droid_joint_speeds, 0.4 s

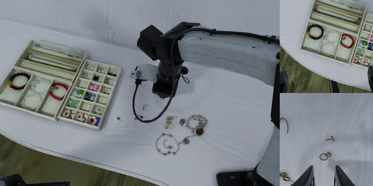R joints 38 114 83 -59 0 -33, 286 -84 41, -1 -1 -100, 95 -32 -1, 25. L joints 13 77 97 -84 5 12, 273 360 300, 44 1 -90, 1 -100 0, 98. Camera 8 27 608, 44 -5 -90, -6 -100 3

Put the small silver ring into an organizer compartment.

[0.00, 0.04, -0.06, 0.10, 0.00, 0.00, 0.74, 0.00, 0.00, 0.00, 0.00, 0.00, 0.00, 0.00]
